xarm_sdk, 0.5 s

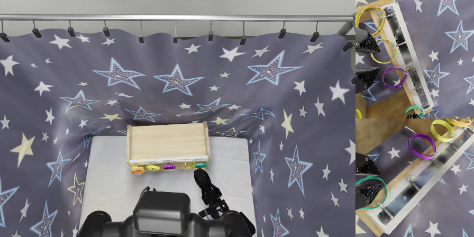R 264 -146 294, 89 46 0, 32 -64 70, 14. L 180 86 281, 90 -34 25, -22 -88 -41, 24. Camera 65 -43 1498, 37 -1 -93, -2 -100 0
right.set_servo_cartesian([264.1, -145.9, 294.1, 89.9, -45.5, 117.2])
right.set_gripper_position(112)
left.set_servo_cartesian([180.4, 86.2, 281.1, -58.4, -61.3, -139.2])
left.set_gripper_position(193)

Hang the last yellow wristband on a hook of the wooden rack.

right.set_servo_cartesian([239.7, -149.1, 282.1, 93.9, -49.6, 113.1])
right.set_gripper_position(114)
left.set_servo_cartesian([180.2, 86.0, 281.1, -58.5, -61.3, -139.1])
left.set_gripper_position(192)
